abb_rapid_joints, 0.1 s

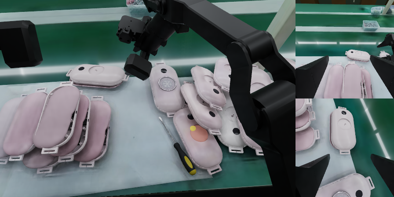R joints 24 139 129 -59 -25 -46, 477 37 83, 13 51 -85, 96 -27 -2, 86. L joints 1 69 73 -43 1 0, 355 252 279, 78 -1 -63, 0 -100 2, 86. Camera 72 14 536, 52 -2 -85, -6 -100 -1
T_ROB_R: MoveAbsJ [23.5,139.3,129.0,-58.7,-24.7,-45.8], vmax, fine, tool0;
T_ROB_R: g_MoveTo 86.0;
T_ROB_L: MoveAbsJ [1.0,69.5,73.2,-42.7,1.1,-0.5], vmax, fine, tool0;
T_ROB_L: g_MoveTo 86.0;

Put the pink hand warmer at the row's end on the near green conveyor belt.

T_ROB_R: MoveAbsJ [23.8,138.4,127.1,-58.2,-24.9,-45.7], vmax, fine, tool0;
